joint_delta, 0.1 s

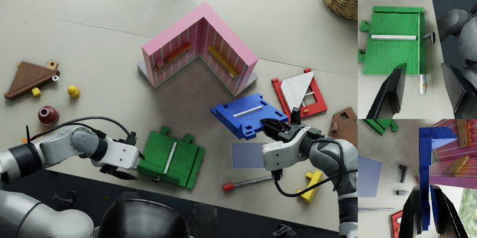R joints -57 -90 62 10 21 -44 42, 301 -172 156, 37 66 -65, 65 31 69, 10. L joints -52 87 -75 -27 -41 4 -43, 169 83 53, -10 -70 -71, -99 12 2, 44. Camera 77 -32 936, 25 5 -97, 20 -98 0

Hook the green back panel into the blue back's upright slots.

R500500500500500500500490 L503463491502511521524501
